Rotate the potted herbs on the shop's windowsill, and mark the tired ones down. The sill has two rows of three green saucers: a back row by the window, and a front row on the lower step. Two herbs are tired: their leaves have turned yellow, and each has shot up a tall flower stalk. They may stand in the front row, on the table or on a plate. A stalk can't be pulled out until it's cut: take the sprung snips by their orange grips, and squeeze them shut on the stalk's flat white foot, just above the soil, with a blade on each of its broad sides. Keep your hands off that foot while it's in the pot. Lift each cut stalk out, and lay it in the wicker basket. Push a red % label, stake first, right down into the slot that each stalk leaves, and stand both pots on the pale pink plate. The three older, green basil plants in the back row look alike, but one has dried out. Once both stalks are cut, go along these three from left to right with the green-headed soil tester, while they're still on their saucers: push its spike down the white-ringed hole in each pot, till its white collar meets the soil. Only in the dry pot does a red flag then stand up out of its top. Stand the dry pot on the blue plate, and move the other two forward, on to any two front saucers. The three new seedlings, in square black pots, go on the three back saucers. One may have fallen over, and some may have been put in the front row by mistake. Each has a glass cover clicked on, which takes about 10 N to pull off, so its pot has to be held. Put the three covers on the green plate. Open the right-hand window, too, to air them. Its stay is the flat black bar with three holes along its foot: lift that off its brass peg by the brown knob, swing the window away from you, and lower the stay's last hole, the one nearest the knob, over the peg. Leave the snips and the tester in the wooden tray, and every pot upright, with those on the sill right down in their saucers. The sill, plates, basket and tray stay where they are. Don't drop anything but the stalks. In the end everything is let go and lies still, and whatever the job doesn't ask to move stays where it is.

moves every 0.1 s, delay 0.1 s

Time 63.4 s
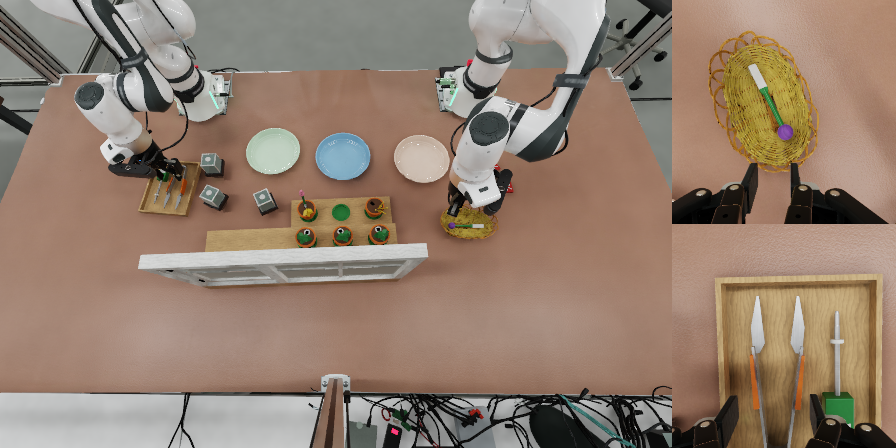C570 R351720370499600493400500508062e354564445 L582704334516598492451500413032e613569426

L455495504494528506500
L455495504493528506500
L455494503493528505500
L455494503492529504505
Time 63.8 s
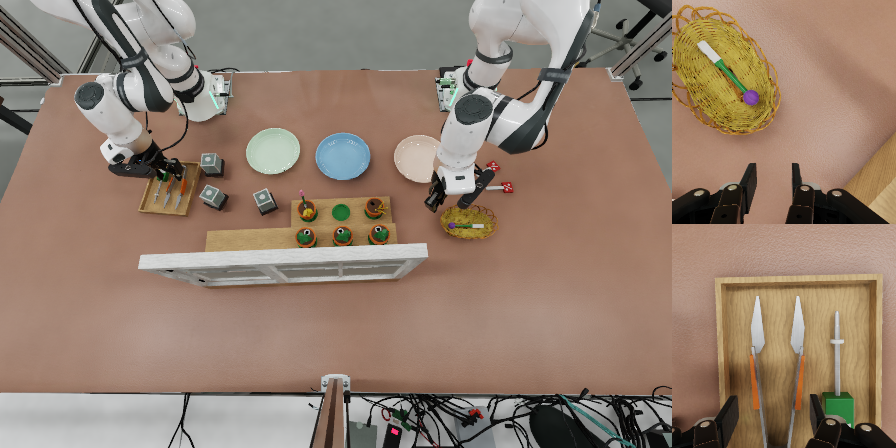C570 R351720370499600493400500508062e354564445 L569703336506598483430492429033e612569429

L456494502492529504505
L455495502491529503507
L456495502491528503500
L455495502491528503500
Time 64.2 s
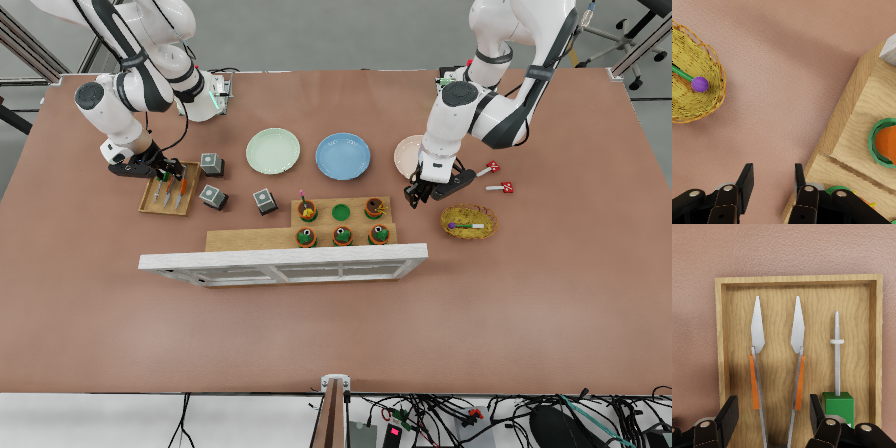C570 R351720370499600493400500508062e354564445 L555701338497597474413485453039e611568430

L454495502491528503500
L453496501490528503500
L452497500490528503500
L451499500490528503506
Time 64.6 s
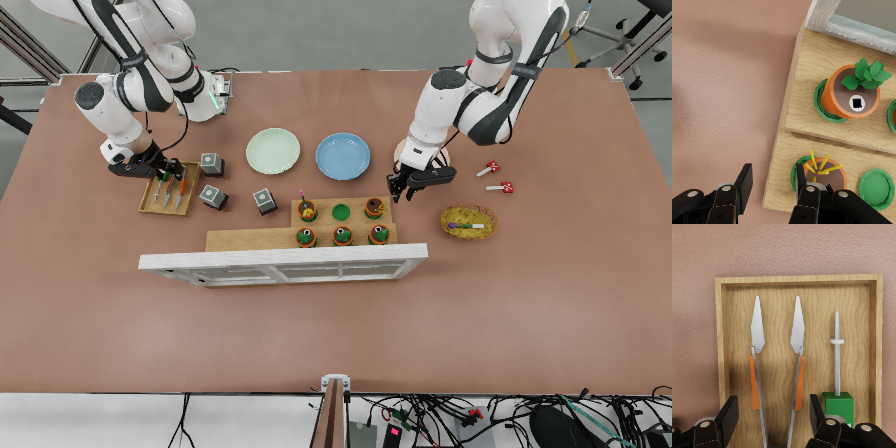C570 R351720370499600493400500508062e354564445 L542699340487594467404480480040e610568431

L450501499490528503506
L449503499490527503508
L448504498490527503500
L447504495489527503500
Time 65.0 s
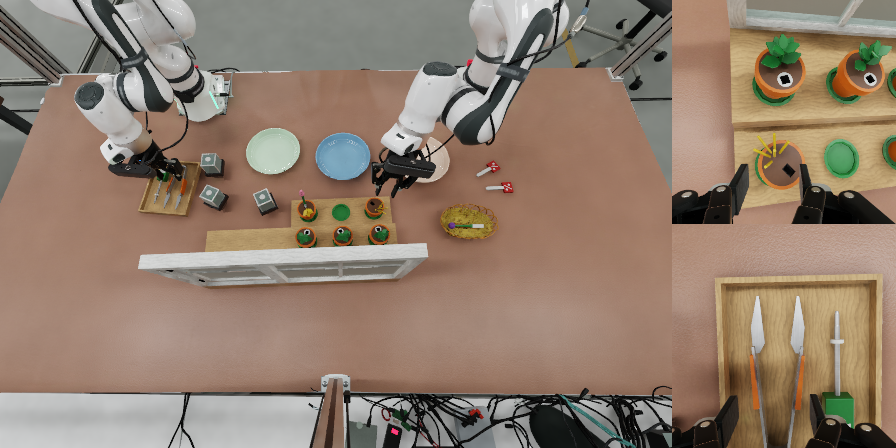C570 R351720370499600493400500508062e354564445 L529696343476589462403477509047e608569430

L446503492488526503500
L445503491488525503500
L444504492488524503500
L443504492487524502500
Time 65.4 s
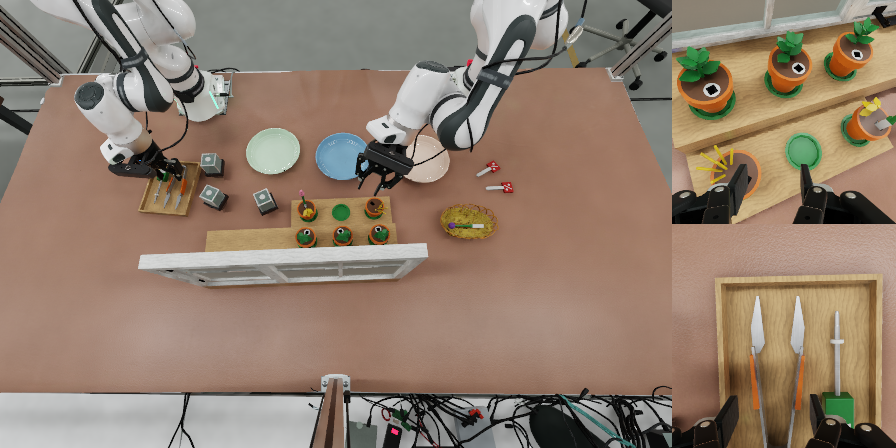C570 R351720370499600493400500508062e354564445 L516695345463584459410478537048e603571427

L443504493486524502500
L442504493485524502500
L442505494484525501500
L445505492483524501500
